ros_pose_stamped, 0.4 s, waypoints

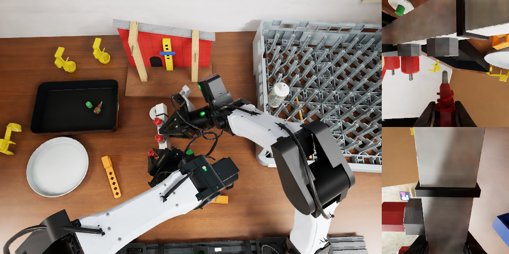R 326 91 104, -17 91 -38, 5 -38 -93, 24. L 242 112 168, 62 54 -57, -76 59 -27, 17. Camera 70 27 792, 36 -1 -93, -4 -100 0
right_pose: {position: {x: 0.3259, y: 0.0908, z: 0.1041}, orientation: {x: -0.828, y: -0.066, z: 0.058, w: 0.554}}
right_gripper: {position: 0.0243}
left_pose: {position: {x: 0.2420, y: 0.1119, z: 0.1677}, orientation: {x: -0.444, y: 0.766, z: 0.086, w: 0.457}}
left_gripper: {position: 0.0173}

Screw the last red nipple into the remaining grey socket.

right_pose: {position: {x: 0.3257, y: 0.0910, z: 0.1044}, orientation: {x: -0.828, y: -0.067, z: 0.058, w: 0.554}}
right_gripper: {position: 0.0119}
left_pose: {position: {x: 0.2417, y: 0.1085, z: 0.1636}, orientation: {x: -0.444, y: 0.764, z: 0.083, w: 0.461}}
left_gripper: {position: 0.0030}
